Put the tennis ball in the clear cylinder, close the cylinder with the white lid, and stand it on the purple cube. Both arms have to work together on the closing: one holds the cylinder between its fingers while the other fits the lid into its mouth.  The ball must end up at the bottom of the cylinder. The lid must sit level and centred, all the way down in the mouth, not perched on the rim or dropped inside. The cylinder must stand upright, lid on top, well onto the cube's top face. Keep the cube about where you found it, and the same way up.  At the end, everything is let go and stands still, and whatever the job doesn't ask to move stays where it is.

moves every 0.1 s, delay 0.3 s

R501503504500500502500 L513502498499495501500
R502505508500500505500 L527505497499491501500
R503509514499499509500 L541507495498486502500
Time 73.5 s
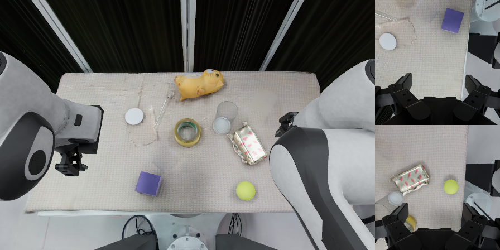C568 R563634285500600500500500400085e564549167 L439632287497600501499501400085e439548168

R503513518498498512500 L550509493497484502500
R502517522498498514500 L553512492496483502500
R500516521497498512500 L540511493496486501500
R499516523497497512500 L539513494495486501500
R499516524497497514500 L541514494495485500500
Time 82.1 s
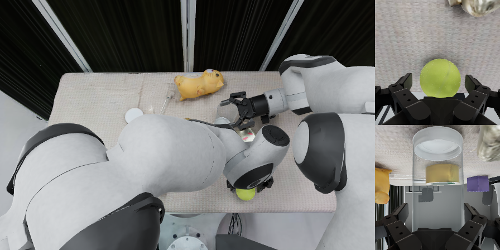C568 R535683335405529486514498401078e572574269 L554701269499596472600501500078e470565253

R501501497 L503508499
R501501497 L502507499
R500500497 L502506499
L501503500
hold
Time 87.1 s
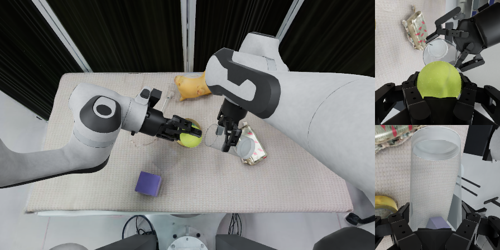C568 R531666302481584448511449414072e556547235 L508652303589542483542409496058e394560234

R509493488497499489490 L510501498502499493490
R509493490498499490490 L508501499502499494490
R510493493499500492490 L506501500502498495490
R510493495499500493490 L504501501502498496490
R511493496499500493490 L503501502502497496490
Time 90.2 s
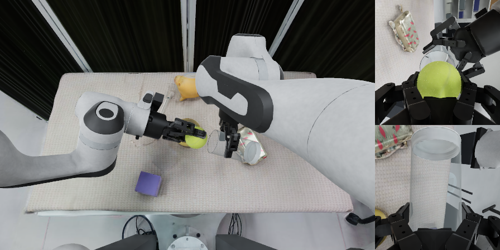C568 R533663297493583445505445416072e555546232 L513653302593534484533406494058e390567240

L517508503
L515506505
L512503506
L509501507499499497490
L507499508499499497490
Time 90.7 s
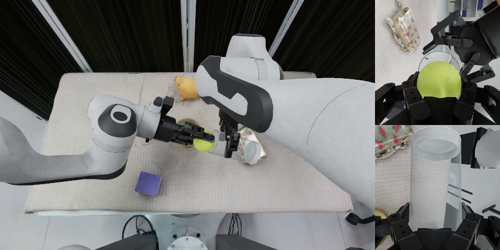C568 R533664297493583445505445416072e555546233 L519656300592536483536407493058e392567243

L506499509499499497490
L505499509499499497514
L505498508499499497512
L505498505499499497512
L504498503499499498506
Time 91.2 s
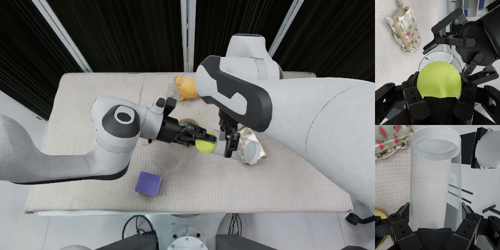C568 R533664298493583445505445416072e555546233 L520657301592536483536407493061e393568245

L502498501
hold
hold
L498501499
L498501499
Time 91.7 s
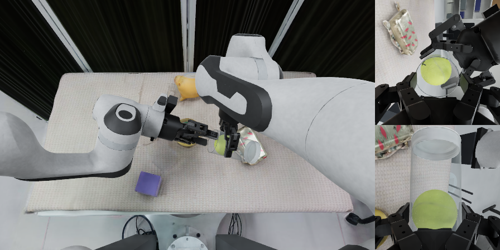C568 R533664298493583445505445416072e555546233 L522656302593533484533406495070e392571247

L498501499
L498501499
L499499499
L499497499
R496498497500500505490 L487494502501500505515
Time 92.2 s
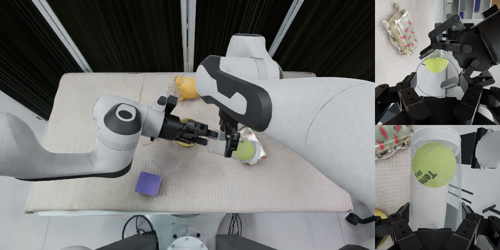C568 R533664298493583445505445416072e555546233 L522656302593533484533406495070e391570246

R492497495501500509490 L474490505502500510515
R487496493501500514490 L460492510503500516514
R484495490502501517490 L450498511502501521500
R484494488502501518490 L449507508501502524500
R483494485503501518490 L450515510500502526500
R482493483503501518490 L452519512500502527500e553456475
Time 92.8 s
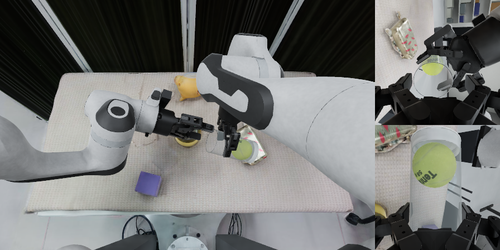C568 R530663298487583445513446417072e556546233 L515651307592538488537407492084e393566241

R481493483504502518490 L455520514500503526500e554462482
R478494482504502519490 L455521517499503526500
R476494482505502519490 L454522518499502526500
R475495482504502518490 L452523520499501526500
R473496482504502518490 L453522521499501526500
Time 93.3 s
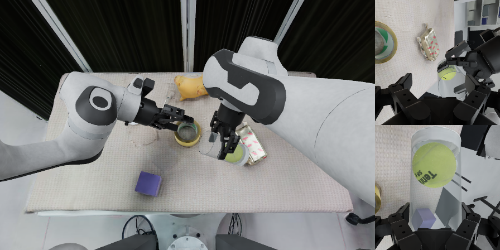C568 R523662295469578445527452417072e557545231 L497655315580559491558419489084e403554232

R470496481504502518490 L454521521499501526500
R468497481504502518490 L455519521499501525500
R464497480504502517490 L455518521499501525500
R462497479504502517490 L454517521499501524500
R461497479504502517490 L455516521499500524500
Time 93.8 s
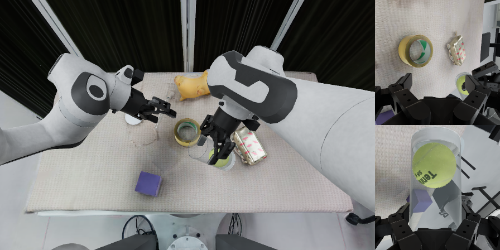C568 R514661291455571446537460416072e557545230 L483661324566575494574434488084e412550233

R459498478504502517490 L456519521499500523500
R458498477504502517490 L458521521500499524500
R460499478504502516490 L461522520501499522500e513503515
R459499478503502516490 L465526520501498522500
R459500479503502516490 L468530520502498521500
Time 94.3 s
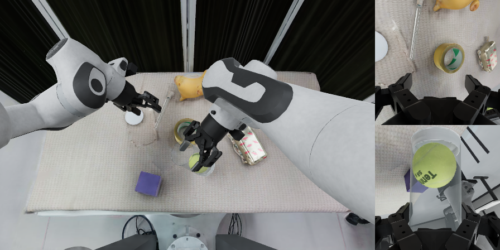C568 R498660286439559447546473416072e556545229 L466670333543590494589456487084e418551239

R461502480503502516490 L470531519502498520500
R460504481503502516490 L475534519502498519500
R462506482502502515490 L478536519502498517500
R466507483501502513490 L481534518502498515500
R474507486500501510490 L486528516501498511500
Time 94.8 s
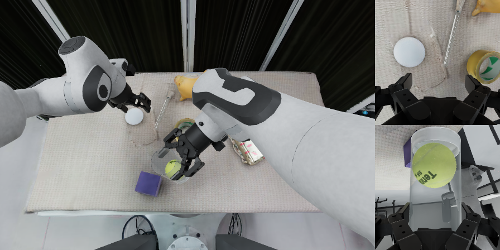C568 R483658280428547449551487415072e554545229 L455681338520598497597480487084e420554245

R478506488500501509490 L488522515501498509500
R481504489500502508490 L488516514501498508500
R482502490500502508490 L488512514502498508500
R485502490499502506490 L489510513502499507500
R487502491499502505490 L491508512502499507500
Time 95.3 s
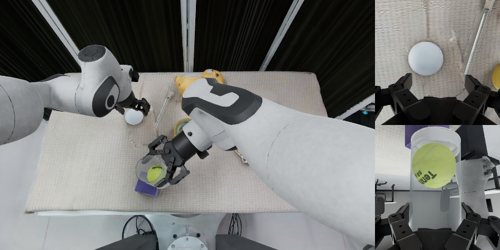C568 R474659276423539449553495416072e551546232 L451691341510599498599490488084e421557251

R491502492499502504490 L493505511502499506500
R491502492499502504490 L493505511502498505500
R490502492499502504490 L493505511502498505500
R489502492498502505490 L491506511502498506500
R490503492498501504490 L492506511502498506500
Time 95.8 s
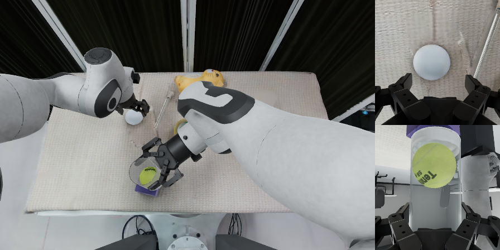C568 R469658275421535449554499416072e550547233 L450694342505600498599495487084e422559254

R493504493498501503490 L493504511502498505500
R495504495 L495502510502499504500
R496502496498502501490 L495500510502499503500
R496502497498502501490 L494500510502499503500
R496501497498502501490 L494499509502499503500
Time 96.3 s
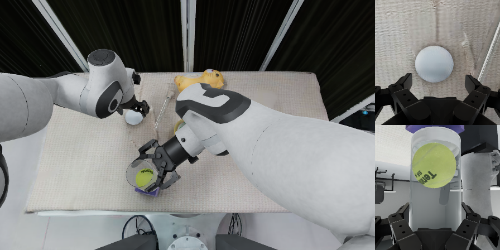C568 R468659274420532449554500416072e549547234 L449696342503600498599497488084e422560255

R497502496 L495500508502499503500
R499502496 L497500505
R500502497 L499501502
R502501498
R502500499
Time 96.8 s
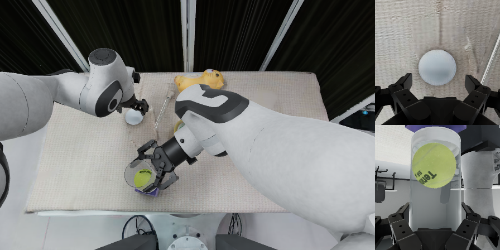C568 R466659273420531449553499415072e549548234 L447696345500600500599500488084e422561256

R502499500
R502499500
R502498500
R502498500
R501498500
R501498500
R500498499
R500498499
R500498499
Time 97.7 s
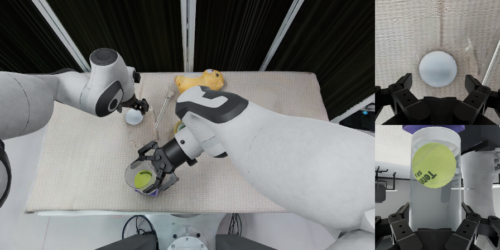C568 R467659273419530450553499415072e549548234 L448696345500600500599500489084e422561256

R500498499 L500506500
L500514501
L500520502
L501525502
L502525502
L502523503
L502519504
L502515505
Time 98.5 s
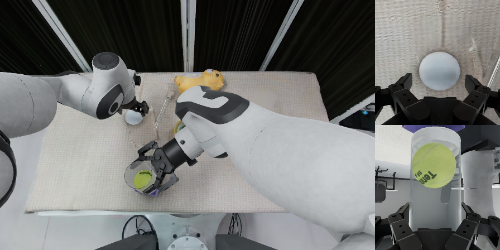C568 R467659273419530450553500415072e549547234 L447701344499600501599501488084e422563258

L501509505
L501505504
L501502504500499499495
L500501504500499499495
L500501503
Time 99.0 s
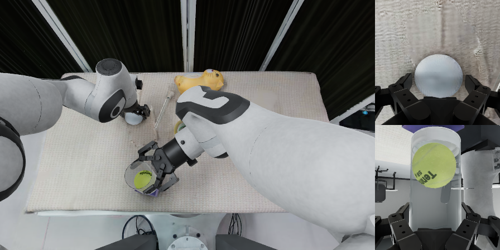C568 R467659273419530450553500415072e549547234 L447707345499600500599501488084e421567262

L500501503
L501502502
L501502501
hold
hold
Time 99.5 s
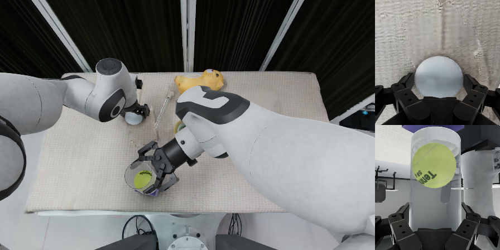C568 R467659273419530450553500415072e549547234 L447707345500600500599500489079e421567262

hold
hold
L500498500500500500460
L500498499500500500460
L500499499500500500460
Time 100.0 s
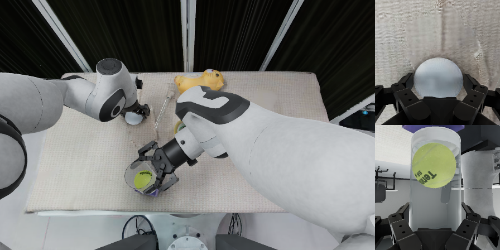C568 R467659273419531450553500415072e549547234 L448707346500600500599500489079e421568262

L500500497499500500460
L500501497499500500460
L500500497499500500460
L500500498
L500500498
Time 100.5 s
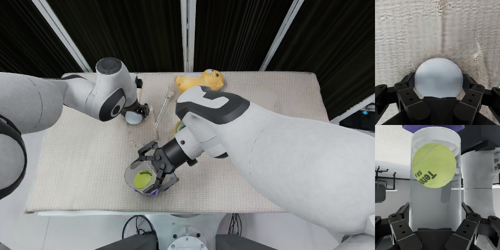C568 R467659273419531450553500415072e549547234 L448707346500600500599500489073e421567262

L500500498
L500500498
L500488498
R499501501 L500477498498502500490
L499462498498503501490
L498448499498504501490
R498501501 L497439499498505502490
R498501501 L496450498499504502490
R498501501 L496451497499505502490
R498501501 L497452496498505502490
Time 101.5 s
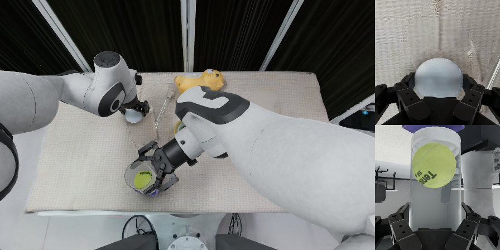C568 R467659273419531450553500415072e549547234 L448698346501600497599499488073e421564259

R498501501 L498449495497506501490e517476474
R498501502 L498458496498505501490e516481478
R498501502 L498455497499505501490
R498501502 L499452497499505502490
R498501502 L501447496498505502490
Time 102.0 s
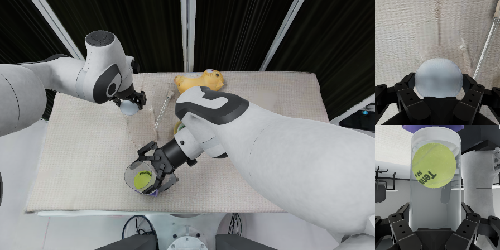C568 R466659273419531450553499415072e549547234 L448682346500600495599499485073e424557251

R498501501 L501455497498505501490
R498500501 L502454492498505501490
L502453487498505501490
R499500500 L502450483498506501490
L501459486499505501490
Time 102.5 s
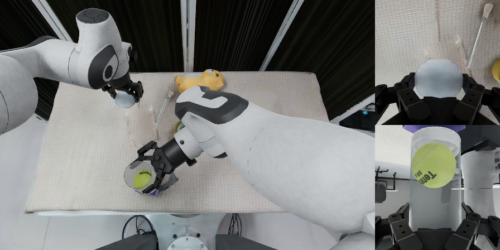C568 R466659273419531450553499415072e549548234 L448667346498600492598501481073e428552244

L503461478499505501490
R499500500 L505464469498505501490
L507465461497506501490
L504473465498505502490
L504478459499505502490
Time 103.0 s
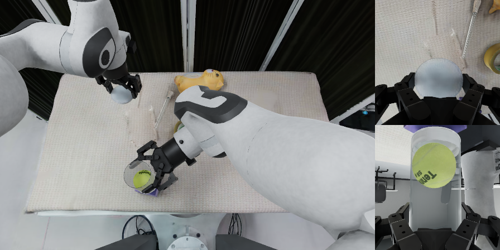C568 R466659273419531450553499415072e548548235 L450655342498599490597500477073e433548237

L505482454499505502490
R499500500 L507483447499505502490
L503486456500504503490
L503485454500504503490
L504485452500504503490
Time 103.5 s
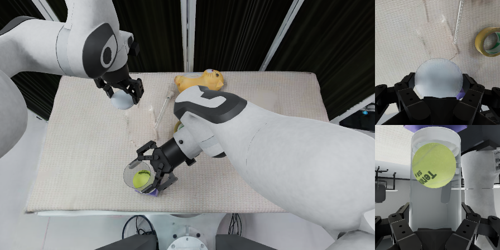C568 R465659273419531450553499415072e548548235 L454647329498599485596498473073e440543226

L506484447499504502490
R500501500 L504487457500504503490
R499501500 L505486455501504503490
L506485453501504502490
L507484448500505502490e524505439
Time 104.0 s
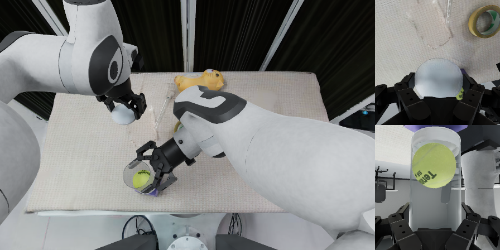C568 R465659273419531450553499415072e548548235 L457644316496598482595499470073e448541214

L503486458501504502490e518505448
L504486457502504501490
L506487454501504500490
L507487449500504500490
L505489458501504500490
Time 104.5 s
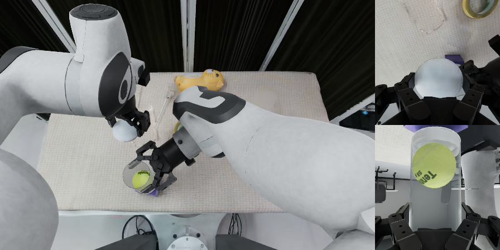C568 R465660273419531450553499415072e548548235 L461640302493598480594500467073e455542200

L505492457502504500490
R499500500 L505496458502504500490
L505499457501504500490
L504500460501504500490
L502499471502503499490
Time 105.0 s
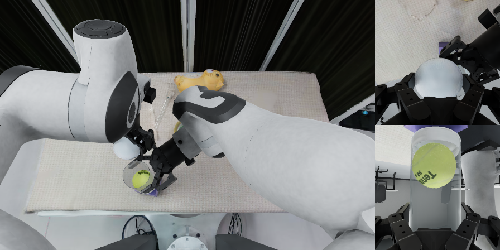C568 R465659273419531450553499415072e548548235 L465637287491597477593500463073e459545186

L501501476503503499490
L500503480502502498490
L500504481502502498490
L501505482502502498490
L501504483502503498490
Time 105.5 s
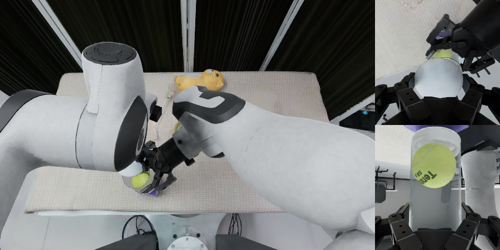C568 R465659273419531450553499415072e548548235 L466638279489597477592501461073e461547178

L500502486502502498490
L500502487502502498490
R499500500 L500503487503502498490
L500503487503502498490
L500502489503502498490
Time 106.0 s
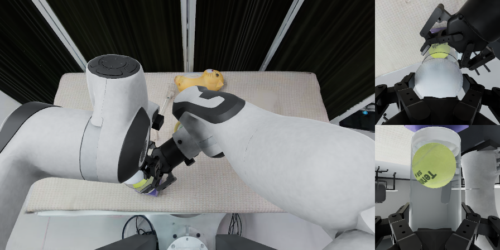C568 R465660273419531450553499415072e548548235 L467640276489596476592501460073e461548176

L499500492503502498490
L499499494503502498490
L499498495503502498490
L499499495503502498490
L499498495503501499490
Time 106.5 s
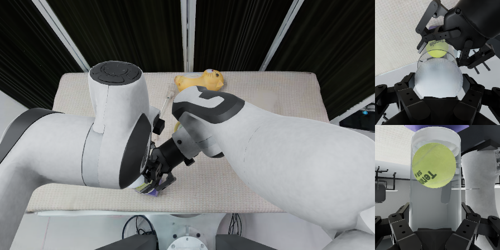C568 R465660273419531450553499415072e548548235 L467641274489596475592500460073e461549174

L499499496503501499490
L499499498
hold
L500501502
L501502503
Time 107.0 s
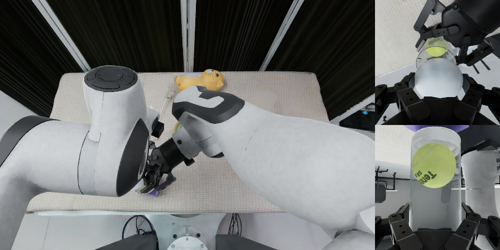C568 R465660273419531450553499415072e548548235 L467641272490597478591500459073e461551171

L501502503
L501502503
L501501502
L501501502
L501501502
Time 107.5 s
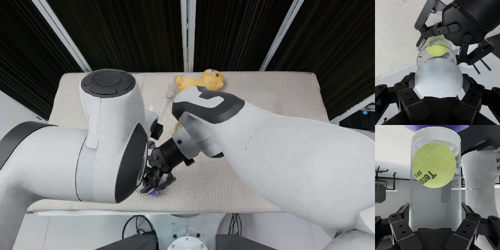C568 R465660273419531450553499415072e548548235 L467641272490597479591501459073e461551169

L501501502
L501506503
L501510503
L501513503
L501515502
L502515502
L503514503
L505510506
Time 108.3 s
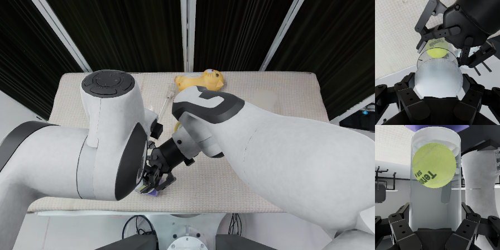C568 R465660273419531450553499415072e548548235 L467644273491597479591500459073e460550171

L506506508501500500490
L505504507
L505503506504499499490
L504503505507499498490
L503505503513499495490
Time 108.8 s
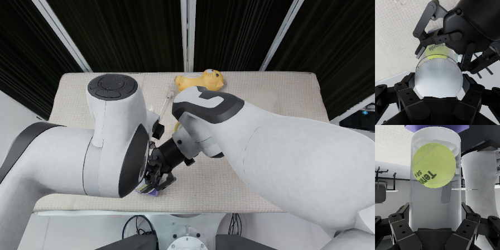C568 R465660273419531450553499415072e548548235 L467647275491598480591499458073e460549173

R500498500 L502506500518499493490
R499497498 L500504497518500493490
R498496496 L497502494517500495490
R498495495 L497499494512500498490
R498496496 L497498494508500500490
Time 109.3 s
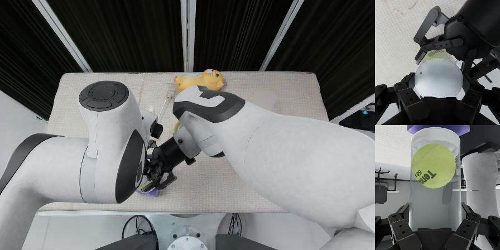C568 R465661274419532451552499414073e548548235 L468650277499600491591497459073e459551168

R499497498 L498498496505500500490
R501498500 L500498498503501500490
R501498501 L500499498
R502499501 L500499498
R502499501 L500499498
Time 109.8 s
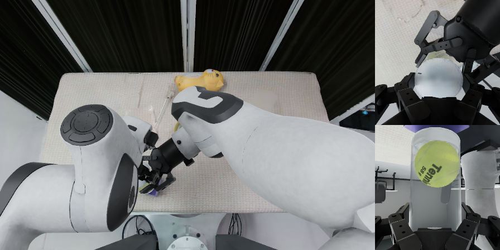C568 R464660273419531449553499415073e548548235 L467650276500600498591499459073e459555161

R502499501 L500499498
R502499501 L500499498
R502499501
R502499501
R502499501
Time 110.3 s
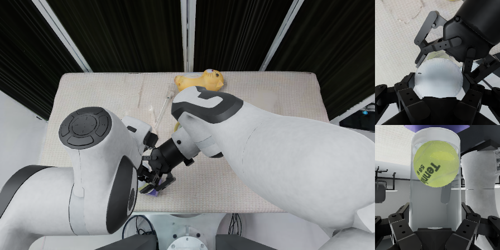C568 R464660273419531449553499415072e548548235 L467649275500600500591500458073e459556160

R502499502
R502499502
R502499502
R502500502 L500501499499499500514
R502500502 L500501499499499500512
R502500502 L500501499499499500512
